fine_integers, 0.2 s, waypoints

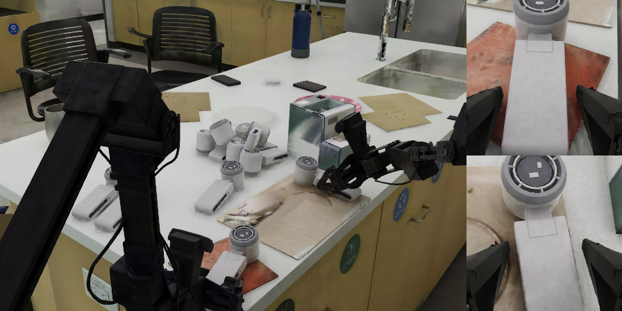R 720 -234 31, 72 42 -56, 57 -81 14, 62. L 407 46 20, 81 -53 -26, -55 -84 1, 62. Camera -285 107 577, 90 -10 -42, -11 -99 0
72027,-23405,3096,-24787,-8930,-13785,6168,40650,4575,2023,21608,-6317,16419,6163

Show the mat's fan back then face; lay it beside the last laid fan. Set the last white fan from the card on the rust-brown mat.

71908,-23487,2628,-24858,-8951,-13645,6246,40708,4505,2112,21566,-6401,16511,6262
